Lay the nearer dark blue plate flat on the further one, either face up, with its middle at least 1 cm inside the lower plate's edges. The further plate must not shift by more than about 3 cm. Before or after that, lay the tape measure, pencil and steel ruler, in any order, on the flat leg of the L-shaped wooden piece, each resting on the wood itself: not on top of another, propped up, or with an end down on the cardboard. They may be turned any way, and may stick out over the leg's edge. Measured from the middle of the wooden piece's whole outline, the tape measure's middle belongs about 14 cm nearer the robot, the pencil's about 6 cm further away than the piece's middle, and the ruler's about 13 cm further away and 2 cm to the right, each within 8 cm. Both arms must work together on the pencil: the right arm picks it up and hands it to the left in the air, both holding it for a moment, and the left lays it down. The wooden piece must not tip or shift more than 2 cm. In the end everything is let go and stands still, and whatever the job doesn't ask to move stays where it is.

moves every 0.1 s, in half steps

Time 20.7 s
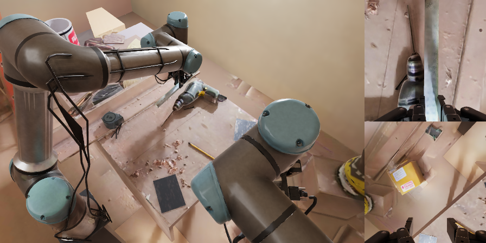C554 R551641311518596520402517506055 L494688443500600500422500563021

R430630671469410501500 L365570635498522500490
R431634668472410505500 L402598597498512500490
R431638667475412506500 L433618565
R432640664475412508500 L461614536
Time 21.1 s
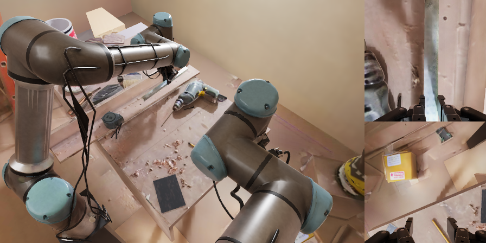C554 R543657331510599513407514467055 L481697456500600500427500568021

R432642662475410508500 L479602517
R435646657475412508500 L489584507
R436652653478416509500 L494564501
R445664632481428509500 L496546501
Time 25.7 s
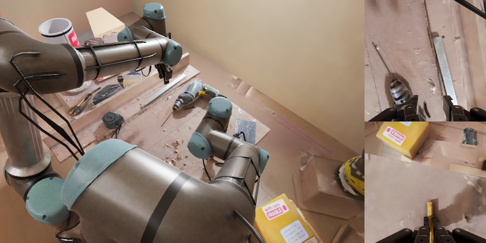C554 R531714362500600500441500419007 L480679438506600501451503587041

R500484498500498502493 L505440330504578483500
R500474498501496504494 L505442330506580482500
R499444502504490507493 L505442328506580482500
R496416507507482511493 L505442328506580482500
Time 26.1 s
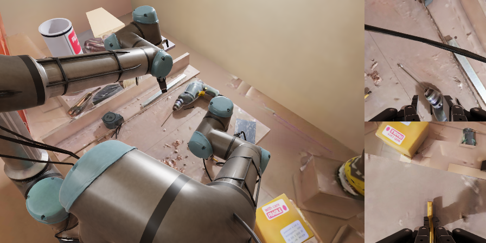C554 R531712362498600500442499418007 L481672418514599499482503598041

R476384530510472514493 L509444329504578483500
R457362551511464520493 L511446331505576485500
R436354577513458522493 L531458347503564487500
R418350596514454523493 L548470365504554489500
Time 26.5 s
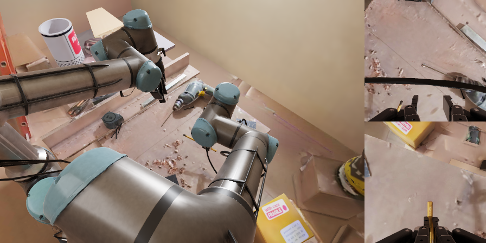C554 R528700365492600502452498412007 L483666400519598496510502600041

R416364596514458523493 L562486399502538491500
R419378591511460522493 L569498426501524496500
R435404573508470517493 L561504453501514496500
R449430555505478513493 L550506470501506498500
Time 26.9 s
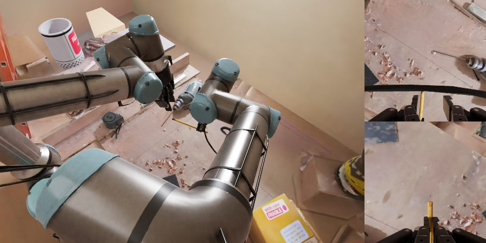C554 R517683377481598505469499405007 L491664388521597494525500597041

R468454536504486507493 L533506482
R478472522503492503493 L520506489
R488484511 L509504496
R493490506 L503502497
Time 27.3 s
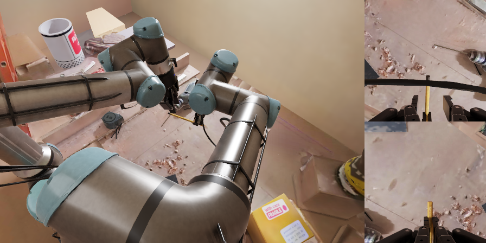C554 R514679381479598505474500404007 L494664387522597494526500597041

R497494503
R497494503
R499496502
R499496502
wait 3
L500508500
L502516500
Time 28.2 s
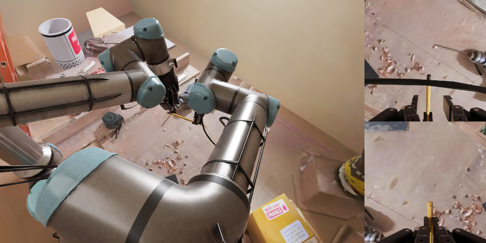C554 R514679381479598506474500403007 L494665386522597494526500597041

L508534498
L513552495
L515560494
L515560494
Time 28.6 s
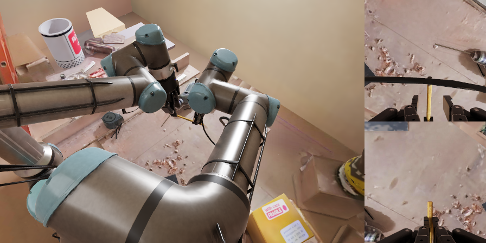C554 R514679381479598506474500403007 L495669386522597495526500597041

L513552495
L511542495
L507530496
L506520499
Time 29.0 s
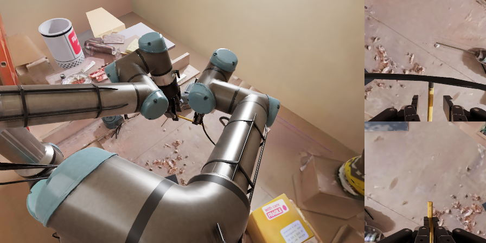C554 R514679381479598506474500403007 L496675386522597495526500597041

L504514499498500500460
L504508499498500500460
L504506499500500500460
L504504499
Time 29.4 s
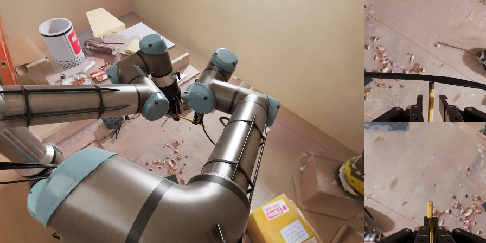C554 R514679381479598506474500403007 L496676385522597494526500597021

L504502499500500500472
L502502500500500500486
L502502500500500500493
L502502500500500500493
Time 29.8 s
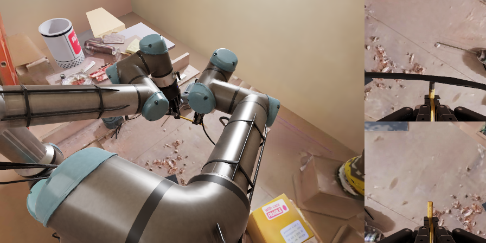C554 R514679381479598506474500403007 L496676385522597494526500597007

R500498500500500502540 L502502500500500500493
R500498500500500502540
R506488499500500502540
R509480496500500500540
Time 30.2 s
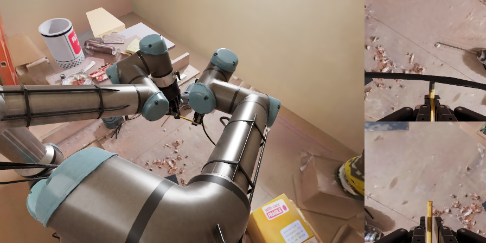C554 R514678381478597506474500403025 L496676385522597494526500597007

R515466478503508495531 L495502505500496500493
R515456459504516489515 L486504511500490500493
R494484421511536477500 L465510527501474498493
R467516389515552468500 L445516544503460495493
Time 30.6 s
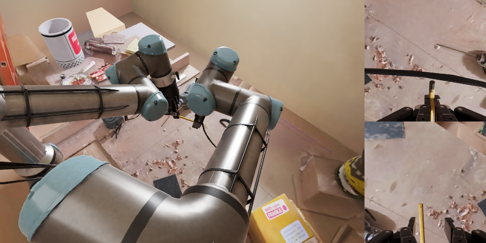C554 R515674376483598509468503405048 L495677387522597495522500598007

R444548361520568456500 L417522565506440490493
R425570341523578451500 L392526581507422488493
R419592340525578451500 L375530595509408488493
R419606342526574453500 L362532603509398486493
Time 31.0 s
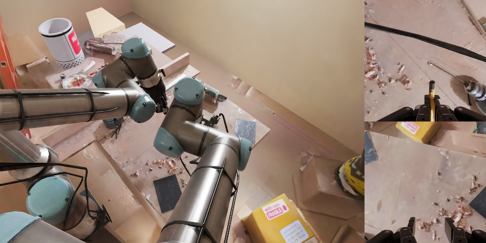C554 R507682359506598519444519420048 L483680396526596505492497600007

R433614372520558462500 L355534608509392486493
R445616398516542474500 L351536609511390485493
R463598431510528483500 L348538612511390485493
R475580457506516490500 L346540613511388485493
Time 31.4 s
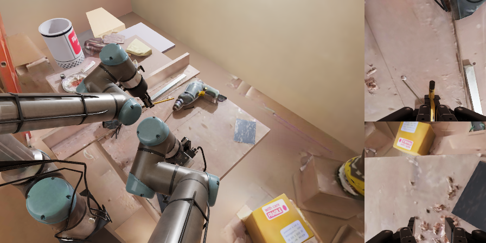C554 R500694347522595523433532434048 L468684407526595519454495589007

R486556475503508495500 L351562609509396486493
R492536485 L358582604509404486493
R496522493 L383604587507426488493
R497514495 L406620570504446493493
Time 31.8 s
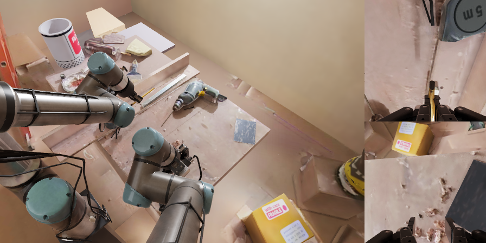C554 R499700344525594524431535436048 L450694422520592534420496559007

R499508496 L435612548503466495493
R500506498 L458598532501482498493
R500506498 L476576518501490498493
R500504498 L486558510
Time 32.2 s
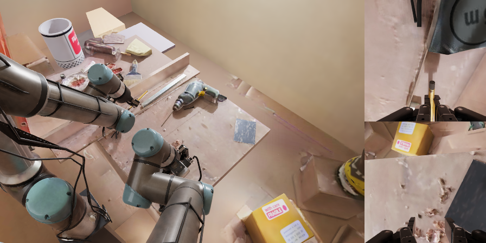C554 R499700344525594524431535436048 L443706426518591537414496550007

R500504498 L493540506
R500504498 L497526503
R500504498 L498516500500500500515
R500504498 L500508500500500500515
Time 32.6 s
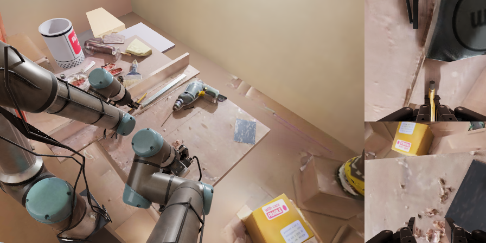C554 R499700344525594524431535436048 L443710427518591537413496550007

R500504500 L500504500500500500515
R500504500 L500502500500500500515
L500500500500500500507
hold
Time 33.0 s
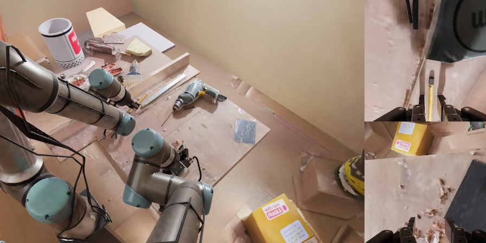C554 R499701344525594524431534436048 L443710427518591537413496550022

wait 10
R504502493500506500500 L500488500
R509504486500510500500 L500478500
R523508466500524500500 L500444502
R534512445498536500500 L500412502
R550516424498552500500 L508370506500500500540
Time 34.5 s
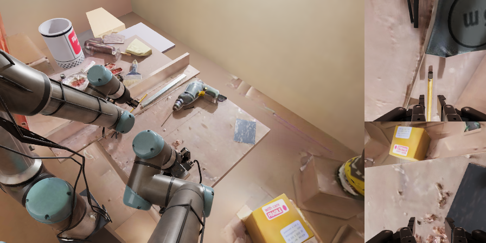C554 R500701342526594522427535441048 L443706427517591537413496550022

R560518408498562500500 L511338512500500500540
R558532408500562500500 L518332516500500500540
R554542415500556500500 L524336521500500500540
R539546437500540500500 L521366518500500500540
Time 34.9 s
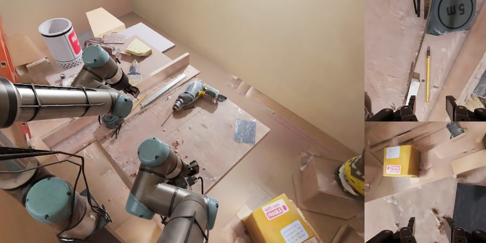C554 R508705331531594514414534462048 L444686429517591537413496550055

R525546459500526500500 L518396516500500500539
R515538476500516500500 L512432509500500500525
R507526486500508500500 L508458506500500500525
R504516493 L505478505500500500515
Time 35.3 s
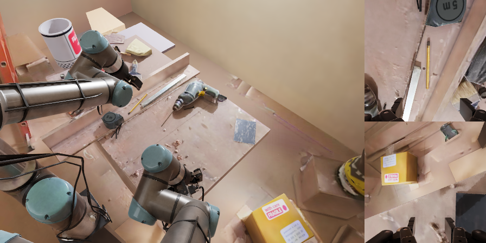C554 R510709327532594512411534470048 L446676430517591537413496550086

R501510496 L503488503
R501506496 L502494501
R501504496 L502496501
R501502496
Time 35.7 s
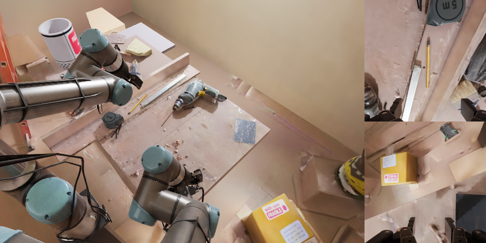C554 R510710327532594512411534470048 L446675430517591536413496550087

R501502496
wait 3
R500506498
R500510500
R500512500
R500516500
R498514499
R493512497
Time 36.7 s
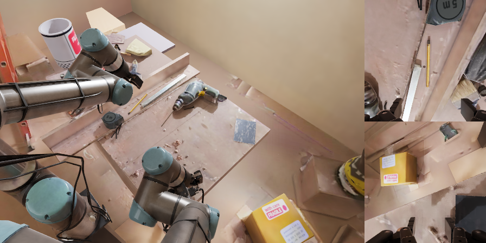C554 R510711327532594511411534470048 L447675430517591537413496550087

R487508497
R480506494
R474504494
R472502494
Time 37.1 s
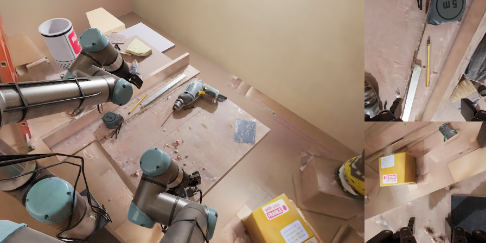C554 R508712326533594511411534470048 L447675430517591537413496550087

R470500493
R467500491
R467500491
R467502491
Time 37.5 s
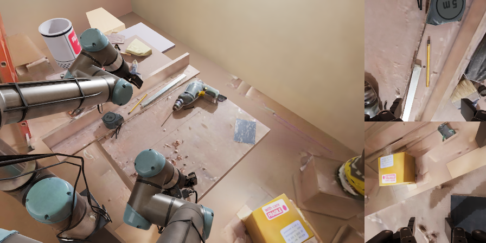C554 R505712326533594512411535470048 L447675430517591537413496550087

R467502491
R467502491
R467502489
R467502489
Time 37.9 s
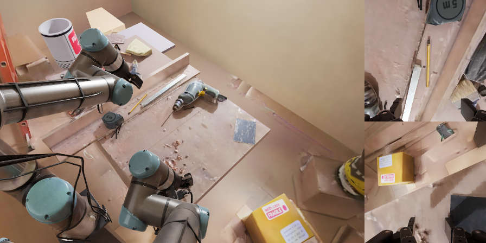C554 R501712325533594512411535470048 L447675430517591537413496550087

R465502490
R465502490
R465502490
R467502489
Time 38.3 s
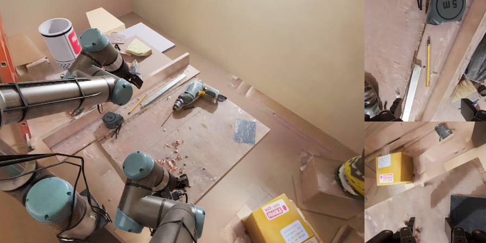C554 R498712324533594512411535470048 L447675430517591537413496550087

R467502489
R467502489
R467502491
R469504491
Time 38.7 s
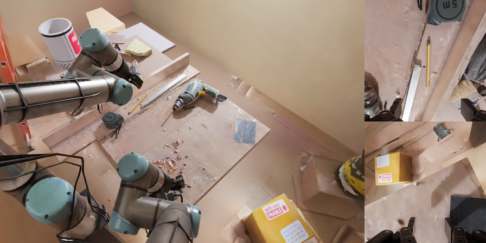C554 R494712323533594512411535470048 L447675430517591537413496550087

R478494495
R485486495
R476470493501494496500
R465456492505488488500
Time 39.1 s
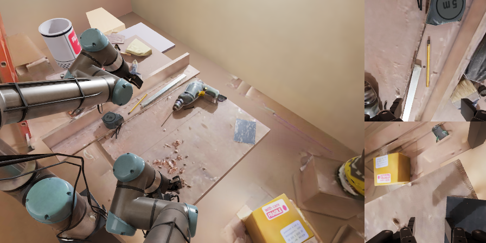C554 R492711322533594512411535470048 L446675430517591537413496550087

R431456479515474476500
R400462466522460464500
R372470456526450455500
R356474448531444449500
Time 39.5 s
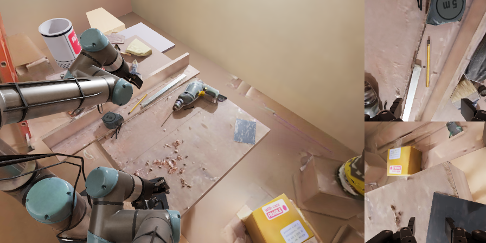C554 R483706320541589521419546462048 L446675430517591537413496550087

R366488445530448452500
R378500445527452457500
R408508452521462466500
R433512460517472475500
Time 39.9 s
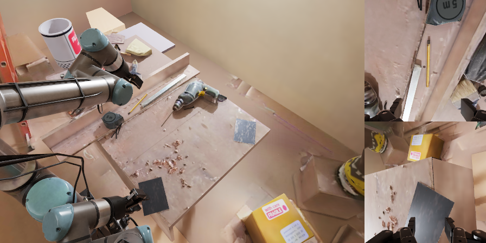C554 R466705313551575542441566453048 L446675430517591537413496550087

R459510473511482485500
R475508483506490490500
R488504491503494495500
R493502496
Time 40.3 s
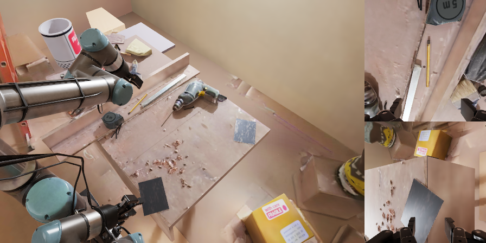C554 R463706310552571548448570452048 L446675430517591537413496550087

R498502499
hold
hold
hold
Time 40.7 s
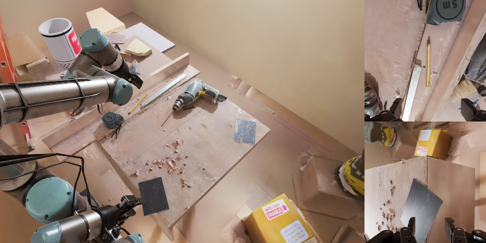C554 R463706310552571548448571452048 L446675430517591537413496550087

hold
R503506503
R510512506500502500500
R522526513500504500500
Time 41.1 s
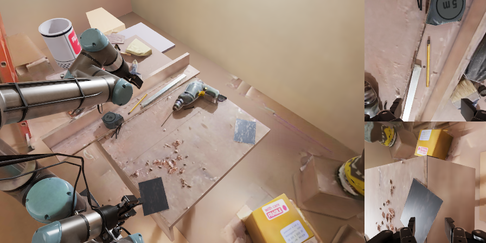C554 R463707310552571548448571452048 L446675430517591537413496550087

R535538518500506500500
R538542522500508500500
R538540520500506500500
R531534517
